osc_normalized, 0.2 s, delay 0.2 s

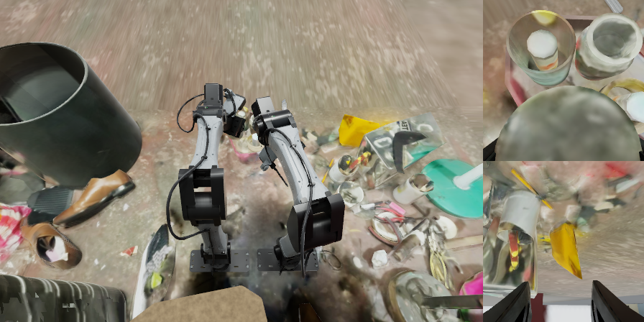R 310 -139 245, 31 -55 -77, 86 50 -2, 43. L 440 60 193, 50 -32 -80, -50 -87 4, 64. Camera -123 26 923, 49 1 -87, -1 -100 -2

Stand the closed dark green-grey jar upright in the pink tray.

[0.000, 0.000, 0.000, 0.000, 0.000, 0.000, 0.14, -0.001, -0.003, 0.000, 0.002, 0.004, 0.007, 0.01]
